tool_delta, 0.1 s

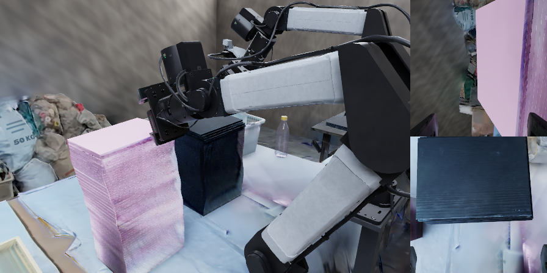R 92 199 984, -39 82 41, 72 0 69, 98. L -119 198 666, -56 35 75, 29 93 -22, 69. Camera 655, 0 34 94, 100 0 0

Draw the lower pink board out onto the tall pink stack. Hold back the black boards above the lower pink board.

done
